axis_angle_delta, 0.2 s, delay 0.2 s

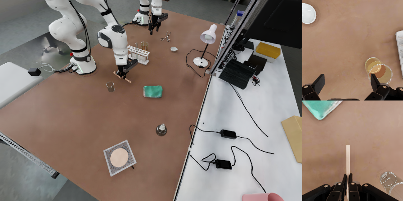R 383 -532 81, 0 -1 -100, -20 -98 1, 7. L 365 26 178, 0 0 -100, -23 -97 0, 89. Camera 828 -1091 760, -20 55 -81, 90 44 7

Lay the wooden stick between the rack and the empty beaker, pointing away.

right position: -1.4 5.4 -2.8; rotation: 0.04 -0.03 1.00 8.6; gripper: 0.0
left position: 0.0 0.0 0.0; gripper: 8.9
